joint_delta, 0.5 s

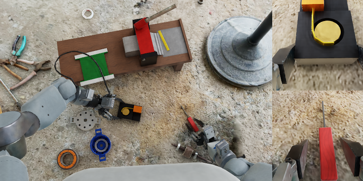R joints -61 40 -45 71 46 33 12, 306 -249 14, 73 37 -57, 45 -89 0, 46. L joints 24 -67 58 -34 -23 -34 50, 374 53 16, -16 -74 -65, -97 23 -2, 70. Camera 104 7 1197, 29 -2 -96, -5 -100 0

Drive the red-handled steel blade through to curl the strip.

R486508527490494492488456 L503503504498503507499459
